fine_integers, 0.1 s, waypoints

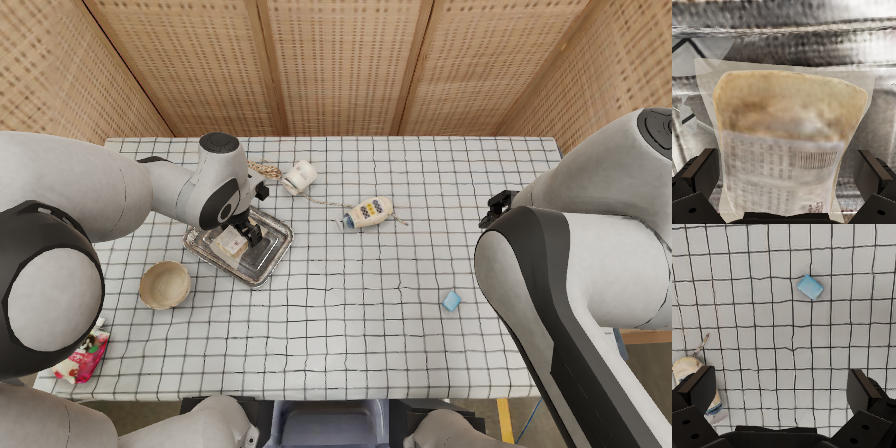R 340 -242 319, 5 1 -100, -100 -1 -5, 85. L 445 272 29, -19 12 -97, -49 -87 -1, 85. Camera 153 9 847, 39 1 -92, 6 -100 1
34018,-24221,31899,-21990,21836,-351,8497,44504,27241,2906,-29583,7808,3348,8487

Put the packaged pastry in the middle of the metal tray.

34015,-24220,31896,-21990,21836,-349,8497,45439,26670,10017,-29578,8000,3495,8500
